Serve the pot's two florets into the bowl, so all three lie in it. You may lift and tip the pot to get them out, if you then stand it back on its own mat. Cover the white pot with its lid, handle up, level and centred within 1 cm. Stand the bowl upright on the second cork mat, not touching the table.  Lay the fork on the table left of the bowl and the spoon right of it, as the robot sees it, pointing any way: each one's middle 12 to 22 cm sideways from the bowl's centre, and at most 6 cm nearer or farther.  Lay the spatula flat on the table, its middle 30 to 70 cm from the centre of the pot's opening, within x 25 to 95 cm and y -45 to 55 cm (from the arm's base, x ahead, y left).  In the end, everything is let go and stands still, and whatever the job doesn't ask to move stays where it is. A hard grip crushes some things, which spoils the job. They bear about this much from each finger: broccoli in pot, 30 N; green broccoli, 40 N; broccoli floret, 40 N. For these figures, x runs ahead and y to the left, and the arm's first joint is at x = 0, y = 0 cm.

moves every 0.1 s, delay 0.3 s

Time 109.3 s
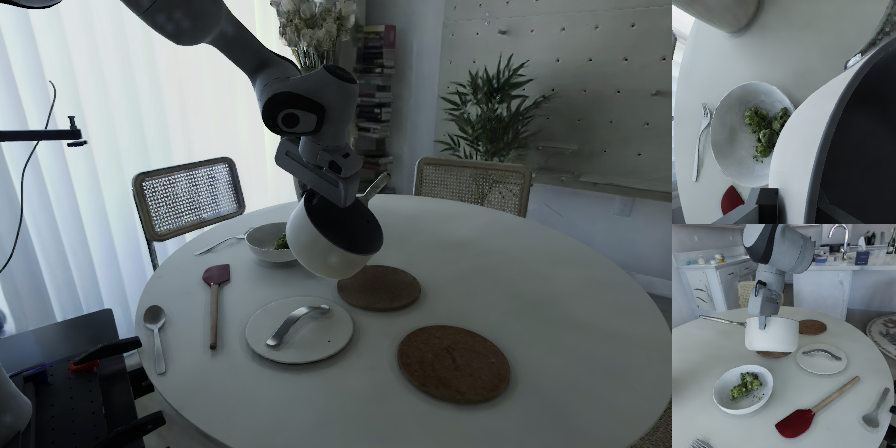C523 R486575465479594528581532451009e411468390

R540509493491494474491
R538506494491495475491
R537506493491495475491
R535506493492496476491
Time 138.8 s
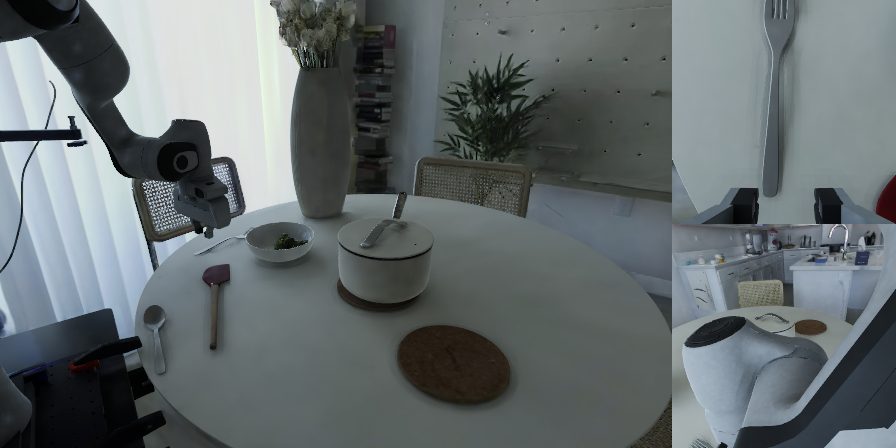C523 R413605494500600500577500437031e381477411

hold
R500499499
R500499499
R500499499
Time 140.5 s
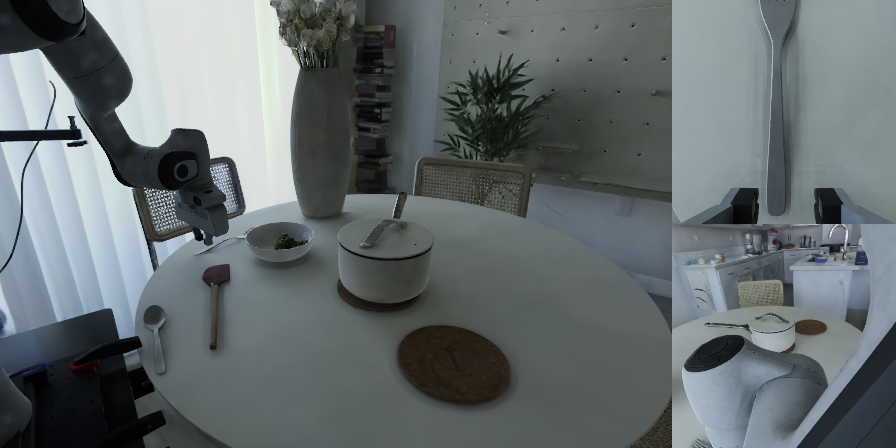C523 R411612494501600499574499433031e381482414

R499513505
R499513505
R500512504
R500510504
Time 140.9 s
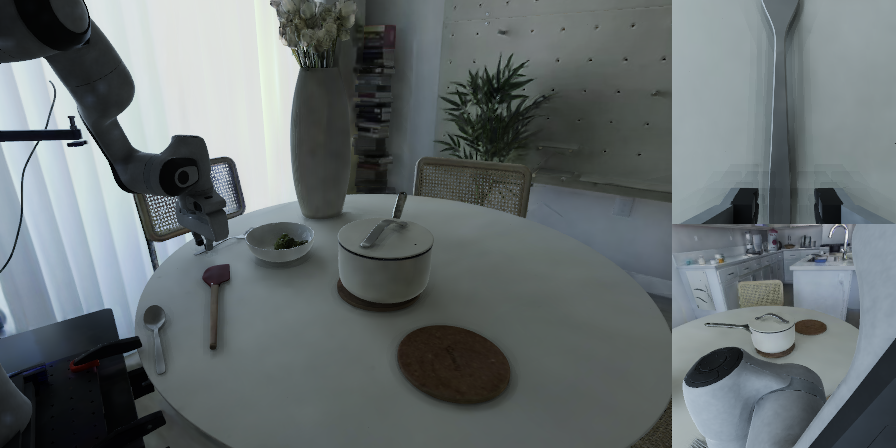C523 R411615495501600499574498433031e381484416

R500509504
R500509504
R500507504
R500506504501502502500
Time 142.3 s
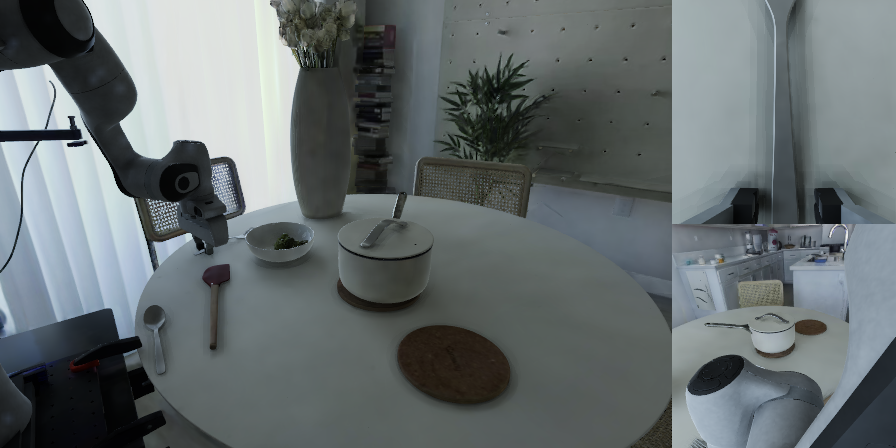C523 R411618496500600499572499431031e381486417

R500495500
R500495500
R500495499500500500469
R500495499500500500469
R500495498500500500481
R500495498500500500486
R500495498500500500486
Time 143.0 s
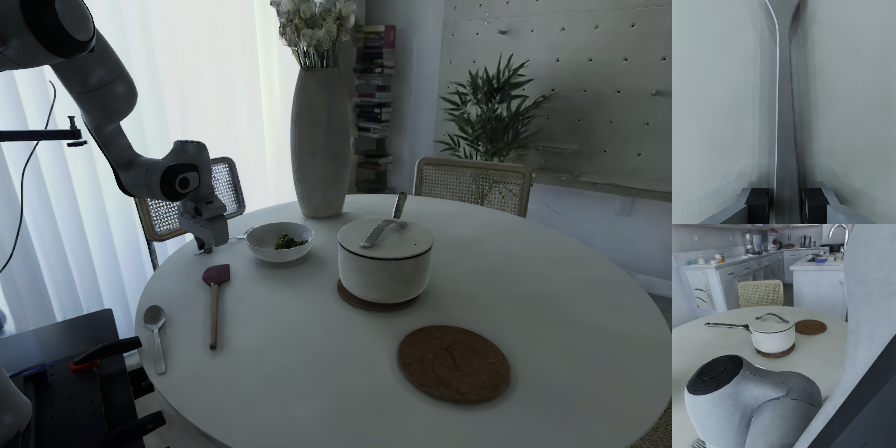C523 R411618496500600500572500431014e381487418

R500495498500500500486
R500495498
R500495498
R500495498
R500496498
R500496497
R500498496
R500499496
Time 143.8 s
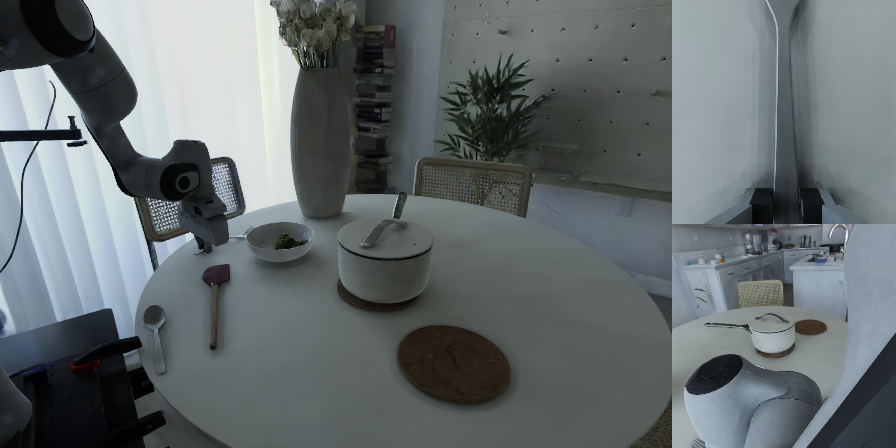C523 R411617496500600500572500431014e381486417

R500500496
R500500497
hold
hold
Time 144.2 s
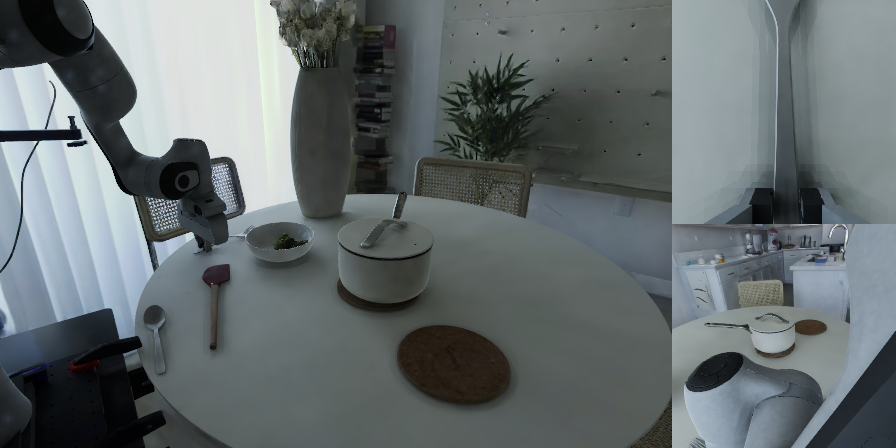C523 R411617496500600500572500431014e381486417

hold
hold
hold
R500488501
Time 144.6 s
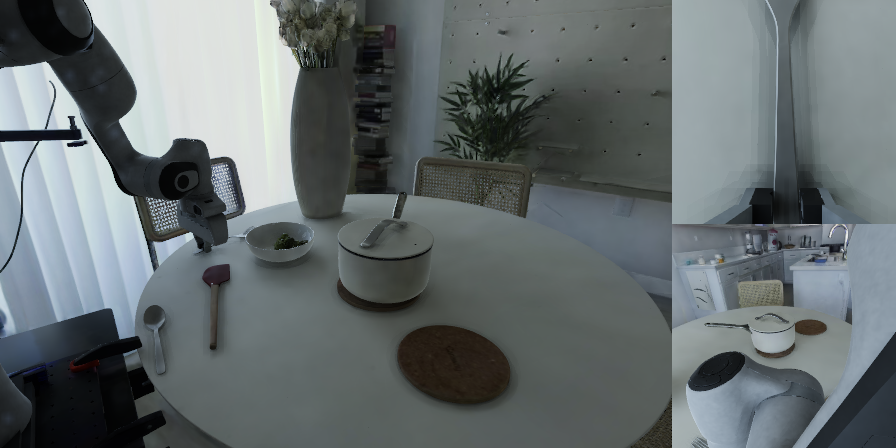C523 R411616495500600500572500431014e381484416

R500475501
R499460500499501500490
R498449498
R498438495498502500490
R498432491498504499490
R500444477498504499490
R502458464498504499490
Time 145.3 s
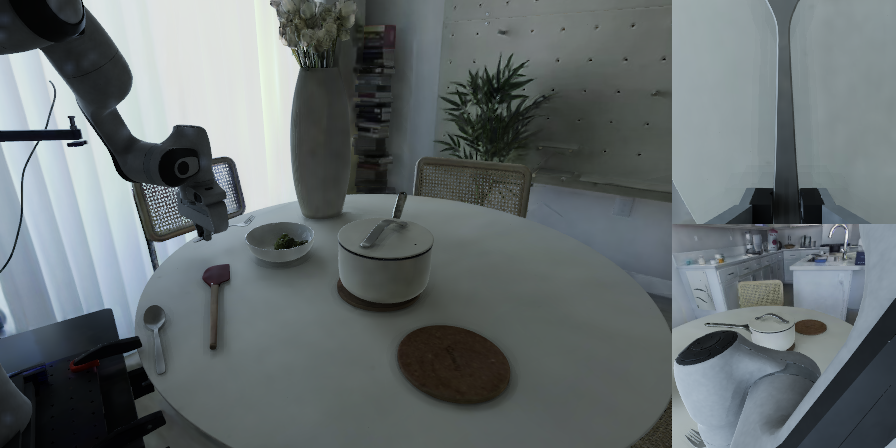C523 R412604497499600501571501430014e380478412

R504471453498504499490
R505484447498504498490
R506490445499504498490
R505494448500504498490
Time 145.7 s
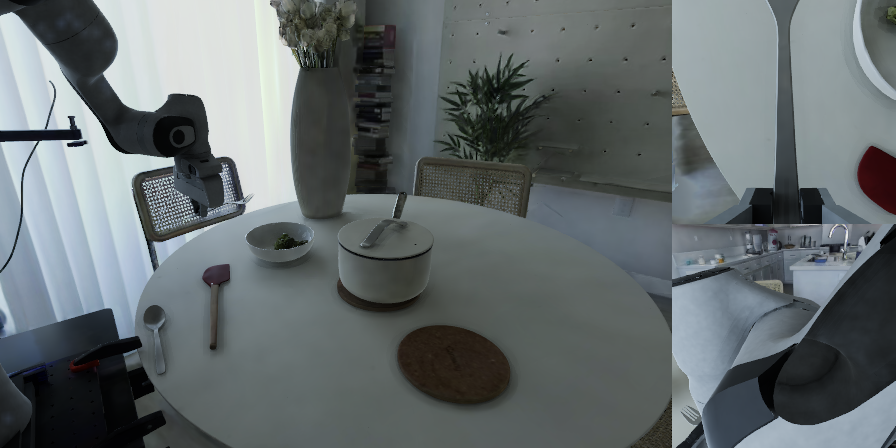C523 R413589491498600501569502427014e380468402

R505497449500504498490
R505498450501504498490
R505498455501503497490
R505499455501503497490
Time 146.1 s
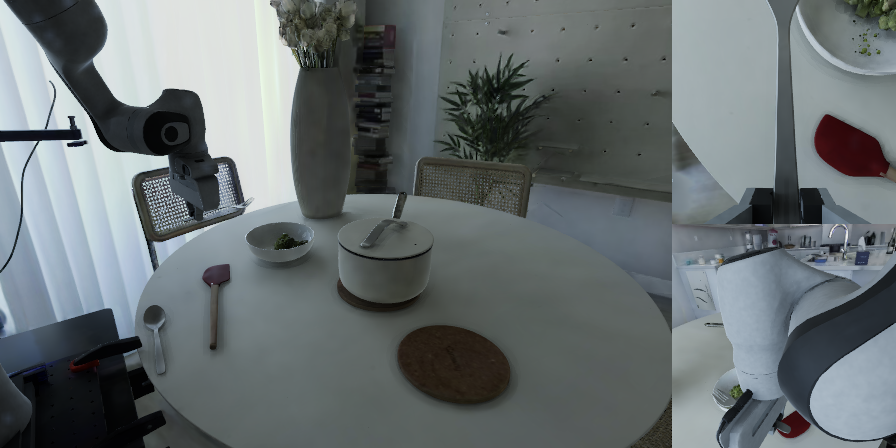C523 R415588475498600499565500424014e381461394

R505500455501503497490
R504500459502503498490
R505501458502504498490
R507501457502504498490
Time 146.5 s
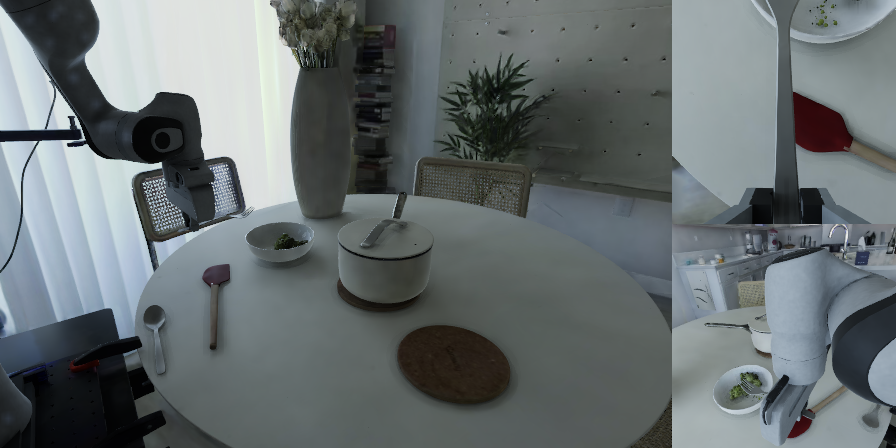C523 R417589461499600498563499422014e382457387

R508501460502503498490
R511501460502503498490
R513501459502503498490
R516501459502503498490
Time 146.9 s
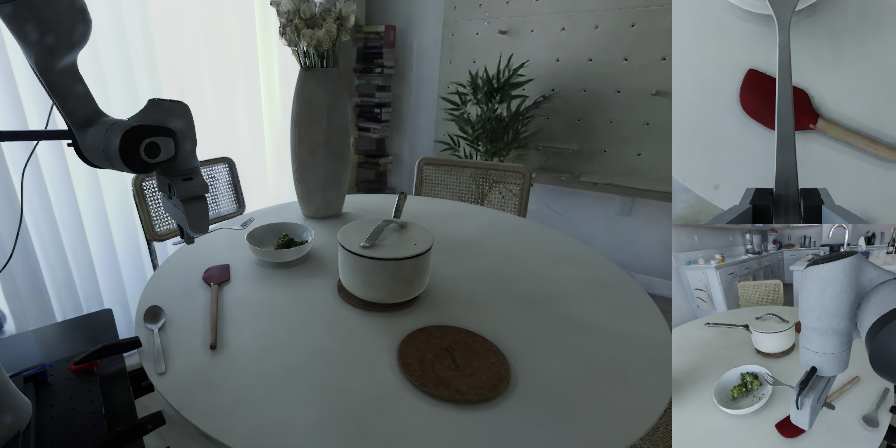C523 R419591448499600498559499420014e383454381

R520502458502503499490
R524502459502503499490
R526502460502503499490
R521500472
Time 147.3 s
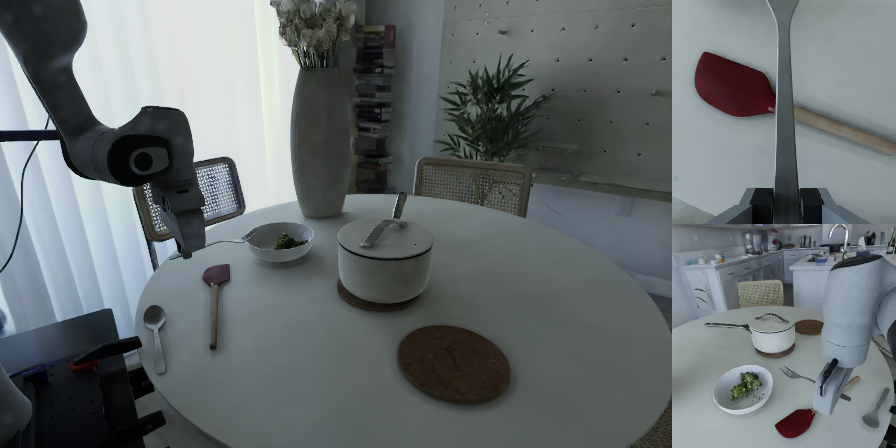C523 R423593434499600498555499416014e385452375

R524500474
R528501475502500498490
R534503472502501498490
R528502478
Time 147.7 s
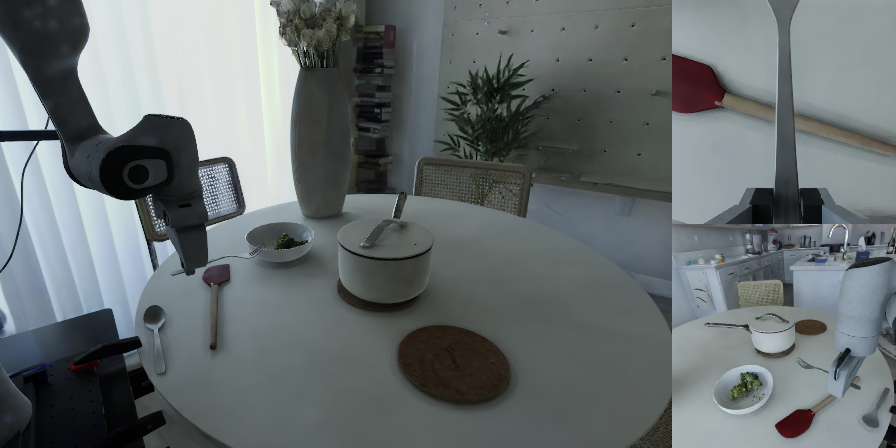C523 R428594424498600498552499414014e388452372

R532503480502502498490
R535504481501502498490
R542506479501502498490
R536506484
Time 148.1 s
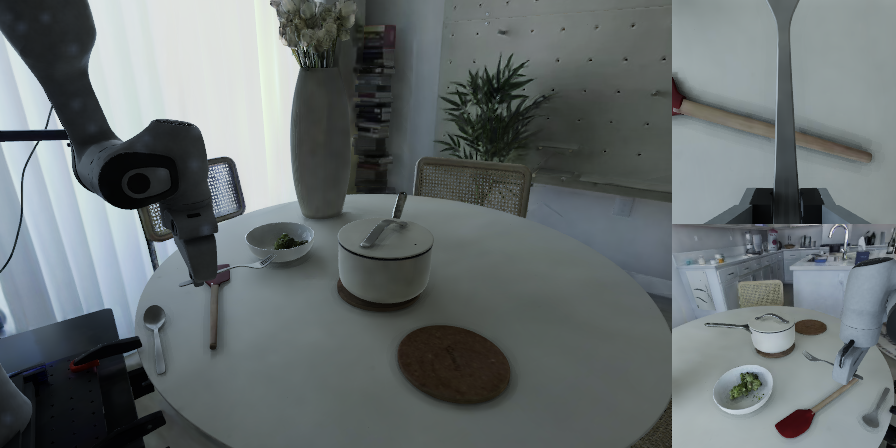C523 R435595415499600499550499413014e390451371

R541508486500501498490
R545509489500502498490
R551510489500502498490
R555511490499502498490
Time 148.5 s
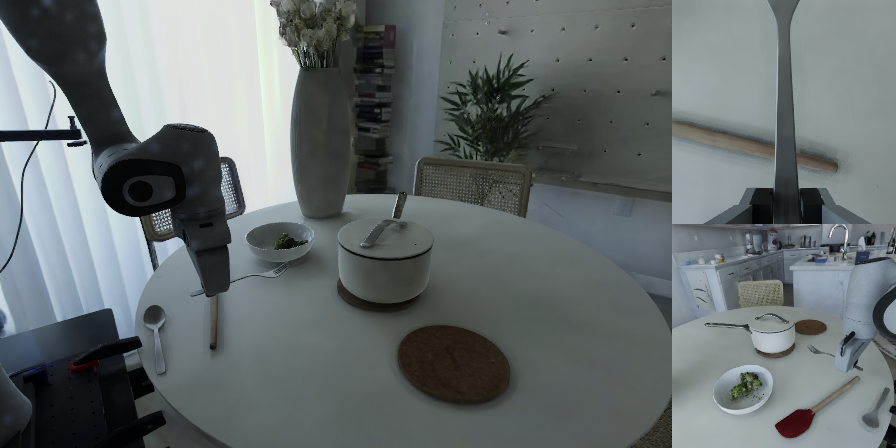C523 R443596408498600500547501412014e393452371

R557512491498502498490
R550512495e527516521
R549513497498501500490e529518520
R550514498499501501490
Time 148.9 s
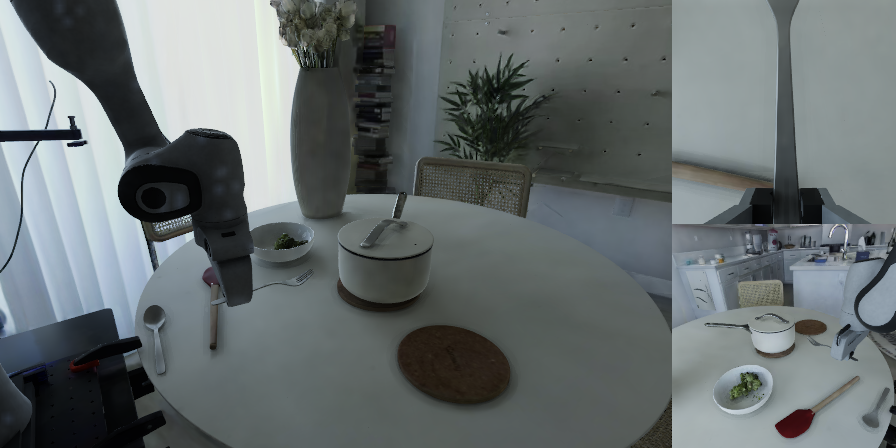C523 R456597403500600501543501410014e397454374

R542512499
R545512499499501501490
R547513499
R538512502
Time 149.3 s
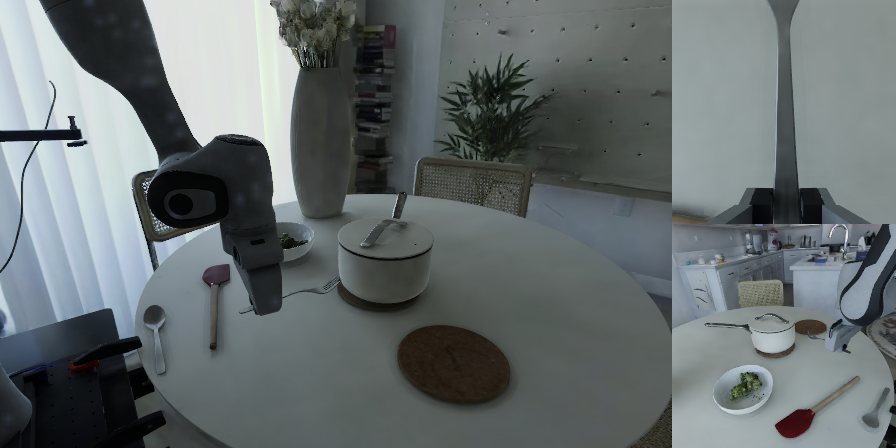C523 R468599399501600500541500409014e403457377

R542513501500501501490
R545514501
R538513502
R543514502500500501490
